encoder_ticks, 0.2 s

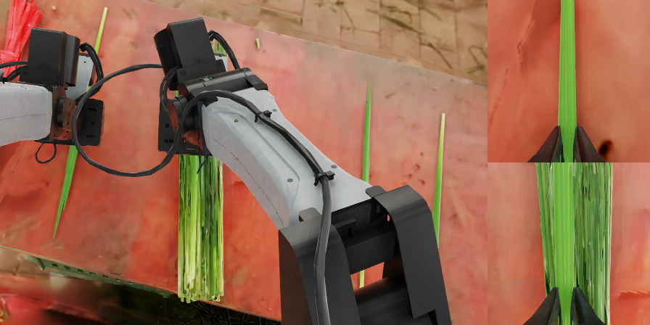R joints 33 110 83 -37 8 19, 398 53 98, 43 11 -89, 22 -98 -2, 10. L joints 8 109 57 -8 -1 -1, 420 244 14, 49 9 -87, 16 -99 -1, 11. Camera 4 -9 718, 51 -2 -86, 19 -97 13
2427,3304,2987,1630,2143,2264,10,2142,3288,2696,1957,2038,2040,11

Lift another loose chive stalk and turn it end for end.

2427,3327,2956,1643,2140,2259,9,2146,3289,2693,1949,2043,2042,7
